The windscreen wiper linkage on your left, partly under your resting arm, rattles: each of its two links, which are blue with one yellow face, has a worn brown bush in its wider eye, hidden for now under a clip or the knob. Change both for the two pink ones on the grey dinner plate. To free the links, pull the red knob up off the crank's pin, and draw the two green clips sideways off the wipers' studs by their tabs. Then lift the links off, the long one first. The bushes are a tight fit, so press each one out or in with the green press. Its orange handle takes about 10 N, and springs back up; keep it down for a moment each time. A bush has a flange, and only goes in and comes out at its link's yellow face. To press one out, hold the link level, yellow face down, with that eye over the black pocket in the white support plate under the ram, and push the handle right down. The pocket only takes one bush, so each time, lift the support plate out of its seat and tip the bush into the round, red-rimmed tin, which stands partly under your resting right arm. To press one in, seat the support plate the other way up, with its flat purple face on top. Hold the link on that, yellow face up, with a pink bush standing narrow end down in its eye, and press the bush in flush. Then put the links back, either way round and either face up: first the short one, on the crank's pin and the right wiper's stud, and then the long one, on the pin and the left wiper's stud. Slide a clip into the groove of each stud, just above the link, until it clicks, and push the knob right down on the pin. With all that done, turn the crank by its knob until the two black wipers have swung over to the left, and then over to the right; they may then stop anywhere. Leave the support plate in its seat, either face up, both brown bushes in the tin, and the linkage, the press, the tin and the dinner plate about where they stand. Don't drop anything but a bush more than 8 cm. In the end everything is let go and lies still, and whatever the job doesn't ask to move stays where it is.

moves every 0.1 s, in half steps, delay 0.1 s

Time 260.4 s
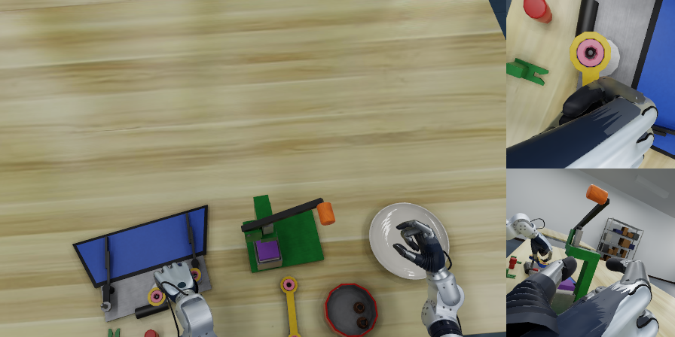C564 R568702312405471512522467592027e585704252 L455736296487599499451494587015e446711242

L498516498
L500516498
L500514498498500502490
L502514496
L502514496
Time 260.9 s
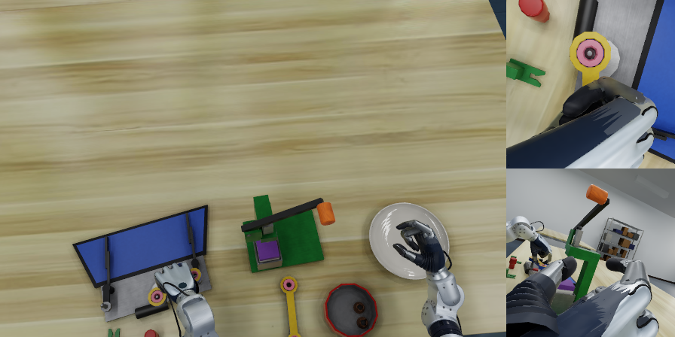C564 R568702312405471512522467592027e585704252 L455739296485599500450493587015e447712241

L502516498
L500516498498500502490
L500520498
L502520498496500504490
L502518498
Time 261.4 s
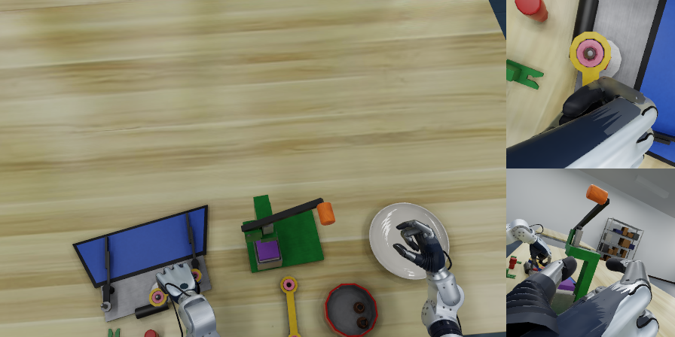C564 R568702312405471512522467592027e585704252 L455741296485599499450493586015e448713241

L500520498
L500518500
L500516498
L500516498
L502516498
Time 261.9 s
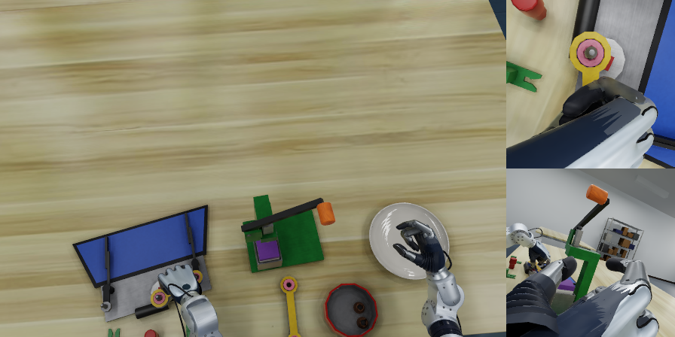C564 R568702312405471512522467592027e585704252 L455744296483599499450493587015e449714241

L502514498e498498506
L500508498e496496508
hold
hold
hold
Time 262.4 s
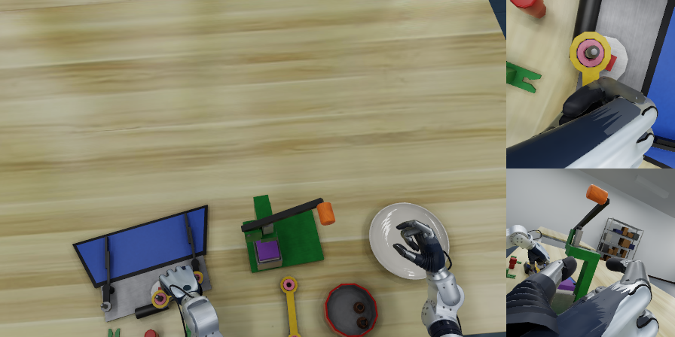C564 R568702312405471512522467592027e585704252 L455746296483599498450493586015e449714241

hold
hold
hold
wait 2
L500500500500500502520
L500500500500500502520
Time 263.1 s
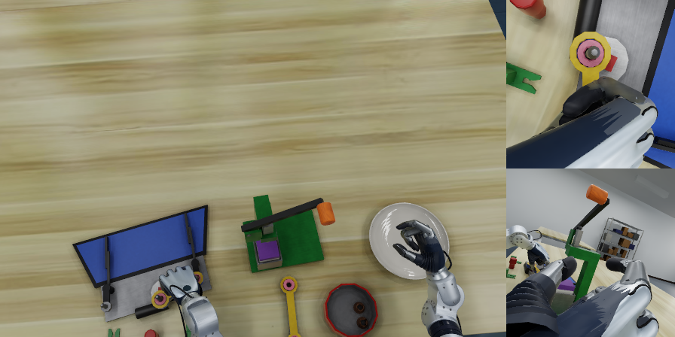C564 R568702312405471512522467592027e585704252 L455746296483599498451493587016e449714241

L500500500500500502514
hold
hold
hold
hold
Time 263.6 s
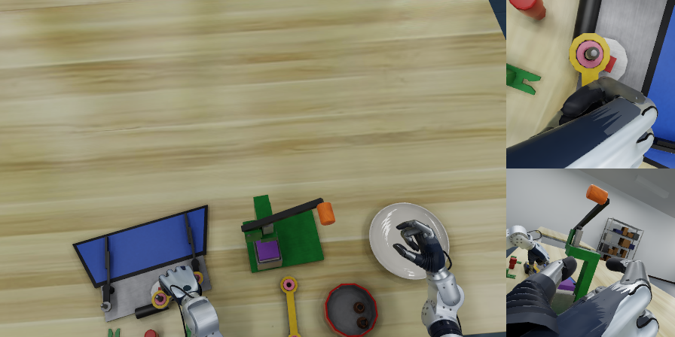C564 R568702312405471512522467592027e585704252 L455746296482598498451493587027e449714241

L502476500
L502452500
L498442504502514500500
L494446504502524502500
L506462506500536502500
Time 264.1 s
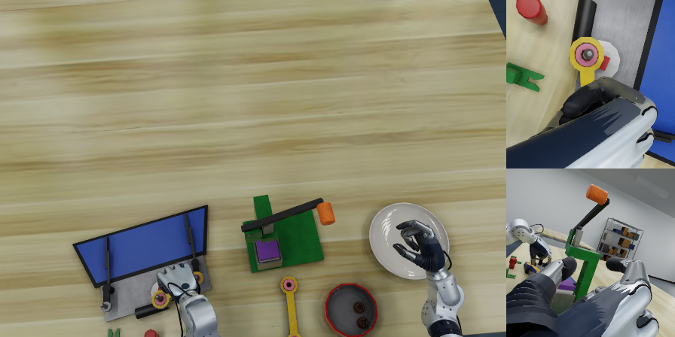C564 R568702312405471512522467592027e585704252 L454738296480598500456491589027e445710242

L522472507500540502500
L537482510500544504500
L545488510500546506500
L553494511500546508500
L557496511503546510500
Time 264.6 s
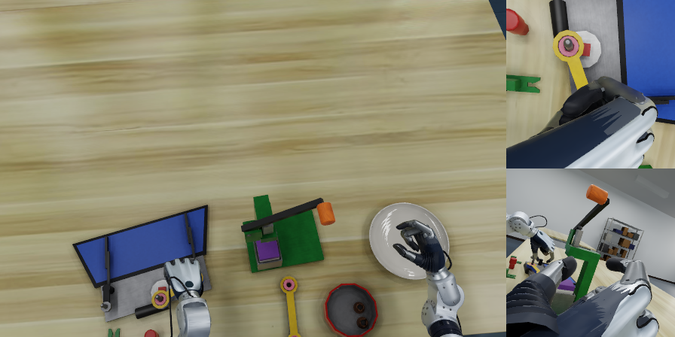C564 R568702312405471512522467592027e585704252 L460734298477597507483489598027e440705242

L561500511503546510500
L563502509503546510500
L560504507501544510500
L558506505500546508500
L556508499500546506500
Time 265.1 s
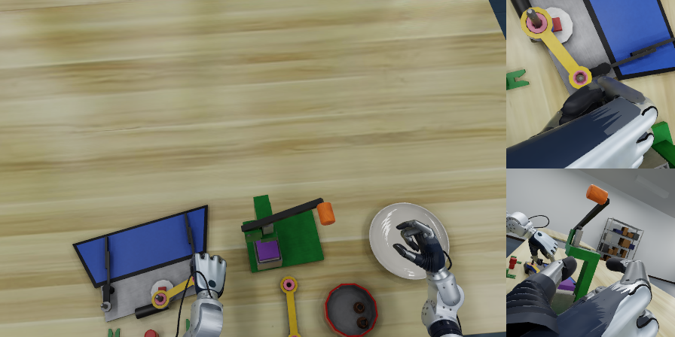C564 R568702312405471512522467592027e585704252 L472734301474595518517487598027e440704245

L552510495498546506500
L547510489498546504500
L543510486498546502500
L543512476498548500500
L544512471498548498500
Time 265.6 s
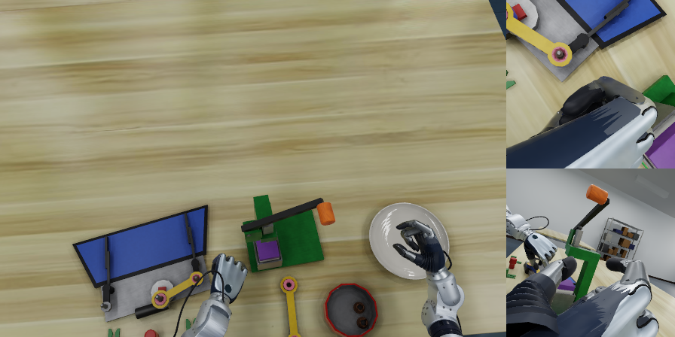C564 R568702312405471512522467592027e585704252 L483736299478594527552488585028e439701246

L552514467496548498500
L560516465496546496500
L568518462494546496500e510514507
L574520462492546498500
L576518464492546500500
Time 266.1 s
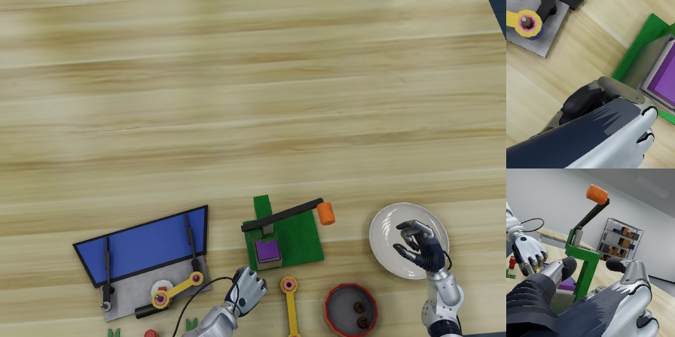C564 R568702312405471512522467592027e585704252 L494739293488595530575489565028e439700247

L574516464492546500500
L548514469494530500500
L546516467492530500500
L548518467492532500500
L544514471494528498500
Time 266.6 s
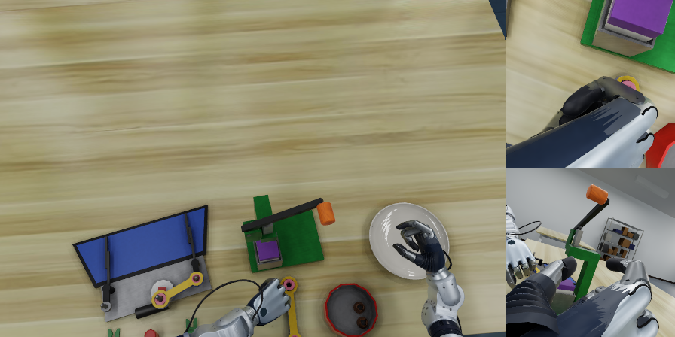C564 R568702312405471512522467592027e585704252 L507742287496595530590491542028e443704252

L535518472492526500500
L533516474494524500500
L533514476494524500500
L527512478494520498500
L517514483496518500500
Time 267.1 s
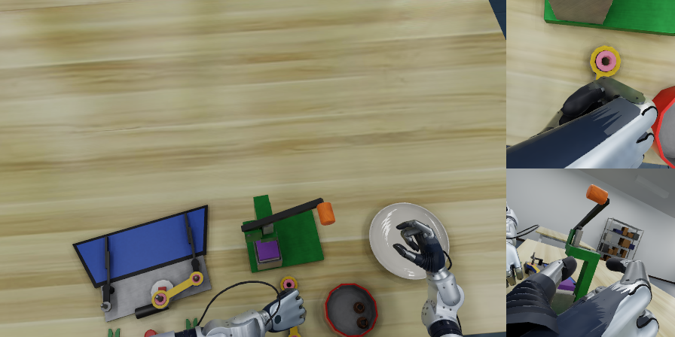C564 R568702312405471512522467592027e585704252 L515745283501596528597493523028e447706257

L513514483496518500500
L509514485496518500500
L509514487498516500500
L509514487498516500500
L509512489498514500500
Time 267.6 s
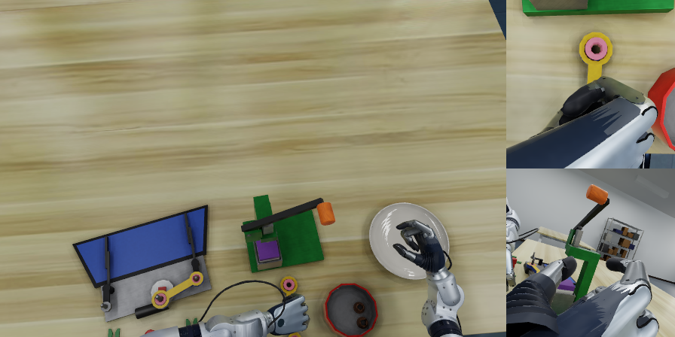C564 R568702312405471512522467592027e585704252 L516748280503596527599494512028e448706258

L506506492498510500500
L504502494
L504498496
L504498498
L504498498
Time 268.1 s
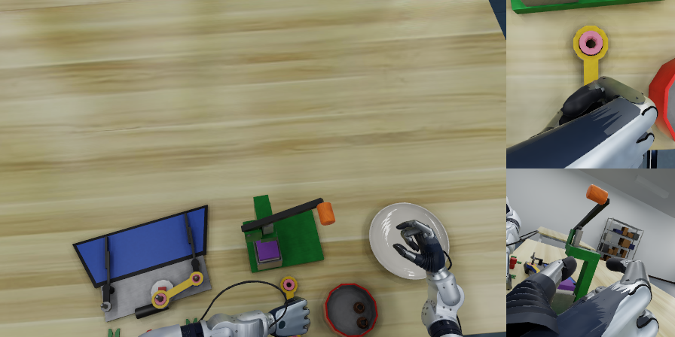C564 R568702312405471512522467592027e585704252 L517750280503596527600495507028e449706259

L504498498
L504496498
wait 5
L502504502500498498500
L502512502
L500512504
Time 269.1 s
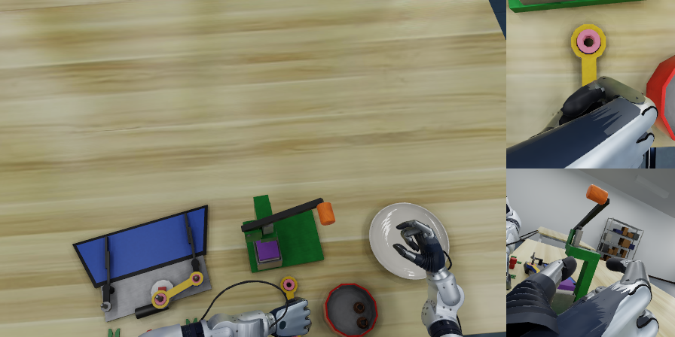C564 R568702312405471512522467592027e585704252 L518750279504596526600494506028e449706259

L496516504500498500500
L496518500
L498518500
L498518500
L498520500
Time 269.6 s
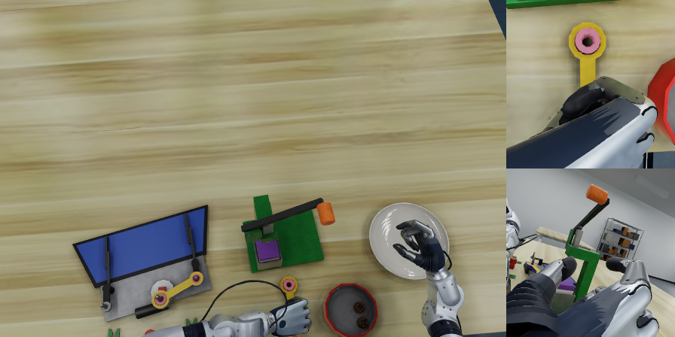C564 R568702312405471512522467592027e585704252 L518752280505597526599493507028e450707259

L496516498
L496512498
L496506498
L496506498
L498506498
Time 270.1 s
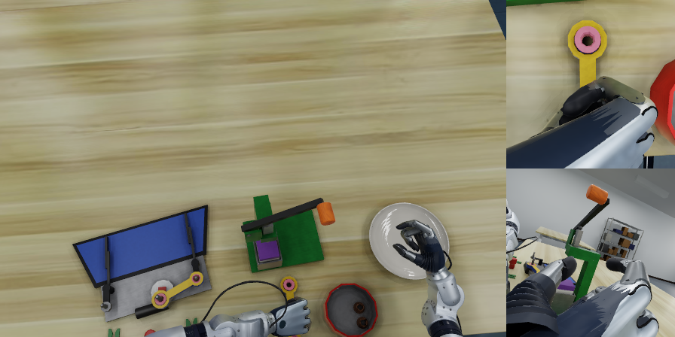C564 R568702312405471512522467592027e585704252 L518754280505597526599493507028e450708259

L498506498
L498504500
hold
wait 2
R487474511498492498500 L500500500498500500470
R473450520496484498500 L500500500498500500470
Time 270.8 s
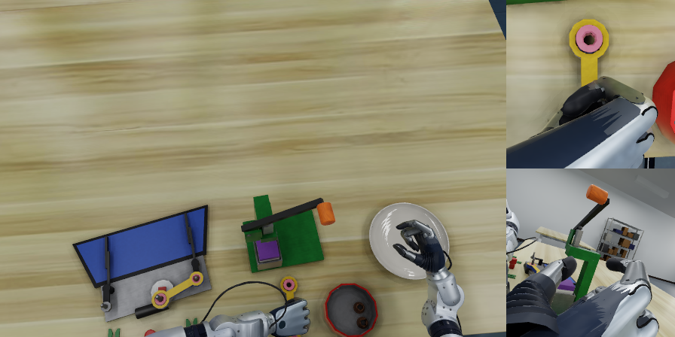C564 R568702312405471512521467592027e585703252 L518754280505597526600493507021e450708259

R463438526494478498500 L500500500500500500488
R457438522492478498500 L500500500500500500488
R455436523492480498500 L500500500500500500488
R455436519494482498500
R447426517492480498500 L500474504498500498490
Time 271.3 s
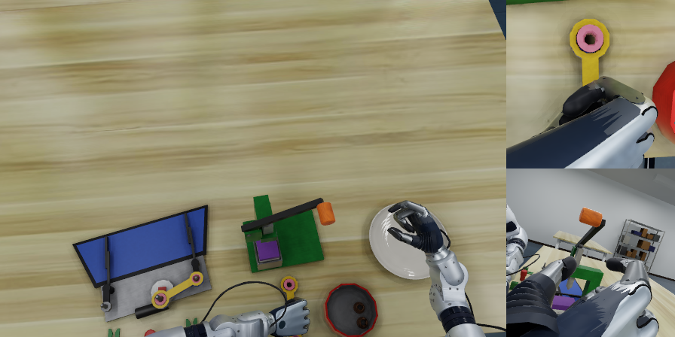C564 R561688317403474500508470595027e589694255 L518754280505597526599493507015e450708259

R439414515490478499500 L502450508
R428406508490478497500 L515412511497498488490
R426408502488478499500 L527392513499496482490
R426410494488480497500 L508388508503498482490
R423410488486480499500 L488390503507500484490
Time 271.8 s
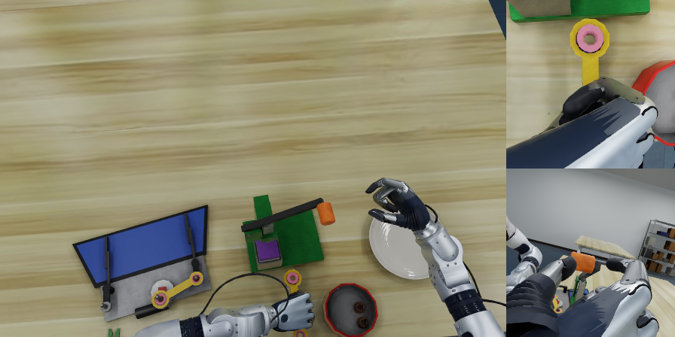C564 R547669319404477485491476597027e590684258 L520741281509596525599488509015e448704261

R427424482486484499500 L468418506508498494490
R433436478486486499500 L470438506506500498490
R441448479488488499500 L470458508504500502490
R437468475486486499500 L471478512504494506490
R428486472484484499500 L473494516502490508490
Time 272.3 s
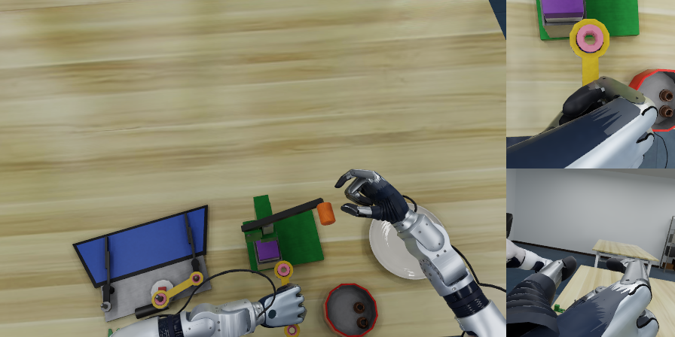C564 R531654315406477476479487597027e589677261 L513727283510595528599487510015e442695260

R430498470484484499500 L475502517503488510490
R457498482490490499500 L479504527501488510490
R484498493496496500500e495512510 L484502535500488508490e504504504
R496494498e496512506 L488502543502490504490e506504508
R498488498 L488500543502494502490
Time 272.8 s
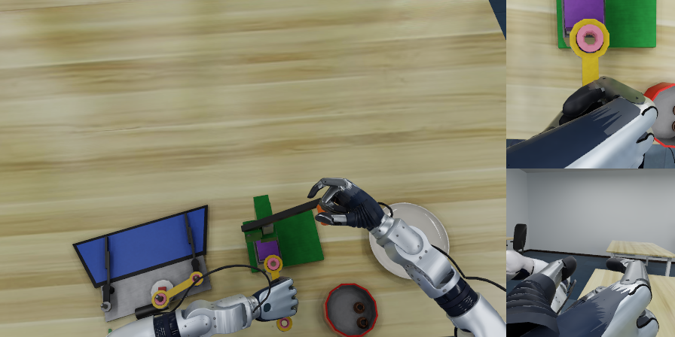C564 R522656312407475472472496596027e588677264 L509728288502596528598493517015e441693261

R500486498 L488498545
R498490498 L492496540
R500492498 L494498532
R500494500 L495496526
L495494526
